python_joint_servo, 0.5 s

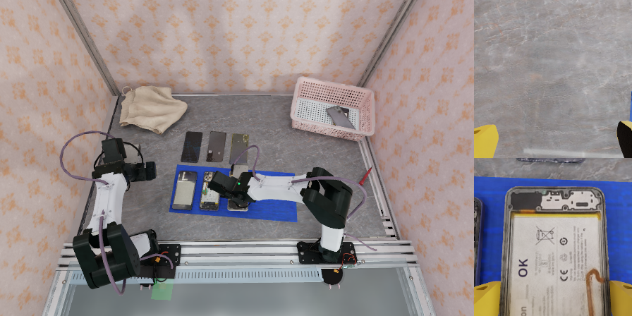R joints 64 107 68 -38 28 64, 230 2 40, 50 -1 -86, -4 -100 -1, 76. L joints 20 65 45 -41 6 10, 270 365 110, 49 4 -87, 9 -100 0, 86. Camera -166 27 945, 50 -2 -86, -1 -100 2
right.servo_j([1.123, 1.862, 1.186, -0.659, 0.485, 1.117])
right.gripper.move(0.076)
left.servo_j([0.341, 1.135, 0.781, -0.707, 0.108, 0.168])
left.gripper.move(0.086)

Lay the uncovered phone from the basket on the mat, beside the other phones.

right.servo_j([1.163, 1.881, 1.170, -0.615, 0.534, 1.176])
right.gripper.move(0.056)
left.gripper.move(0.085)
